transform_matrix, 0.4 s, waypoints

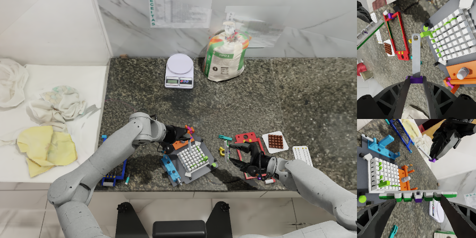R 405 -225 194, 48 79 -38, 52 9 85, 67. L 471 -55 196, 17 -71 -69, 8 71 -70, 23. Camera 8 12 1236, 47 -2 -88, -2 -100 2
right matrix: -0.704 0.521 0.482 0.405 0.609 0.095 0.787 -0.225 0.365 0.848 -0.384 0.194; gripper: 0.067
left matrix: -0.981 0.082 0.173 0.471 -0.065 0.706 -0.705 -0.055 -0.180 -0.703 -0.688 0.196; gripper: 0.023

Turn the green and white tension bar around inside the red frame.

right matrix: -0.927 0.306 0.217 0.408 0.342 0.452 0.824 -0.163 0.154 0.838 -0.524 0.188; gripper: 0.061
left matrix: -0.981 0.082 0.173 0.471 -0.066 0.706 -0.705 -0.055 -0.180 -0.703 -0.688 0.196; gripper: 0.011
